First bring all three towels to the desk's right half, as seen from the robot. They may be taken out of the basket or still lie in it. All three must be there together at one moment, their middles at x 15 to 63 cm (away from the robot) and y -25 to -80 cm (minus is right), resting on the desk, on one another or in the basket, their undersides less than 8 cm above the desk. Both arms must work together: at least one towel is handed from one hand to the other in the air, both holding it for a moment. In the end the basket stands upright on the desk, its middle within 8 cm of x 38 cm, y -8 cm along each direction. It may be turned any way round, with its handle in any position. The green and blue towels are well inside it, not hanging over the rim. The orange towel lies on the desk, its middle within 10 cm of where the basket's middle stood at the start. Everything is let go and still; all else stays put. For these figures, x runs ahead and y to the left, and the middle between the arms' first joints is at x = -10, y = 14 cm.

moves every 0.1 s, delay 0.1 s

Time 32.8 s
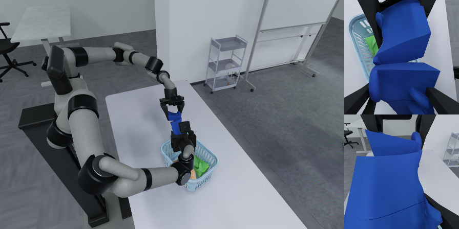C543 R505664403472521594596500528055e452610317 L501657414513587452404499472054e428613489

L501499501500499500527
L500498502500499500527
R505500486494499497490 L500495503500500500523
R510500471488498495490 L497494503500500501505
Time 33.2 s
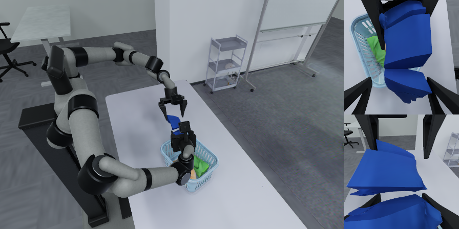C543 R504665403471522593596500529055e452610317 L502656415514586452404500471077e428613489

R512497474490500495490 L497495502
R515496472490501495490 L501512495501498503500
R513499468487499495490 L505528489503495506500
R513498474490500496490 L502526488502496506500
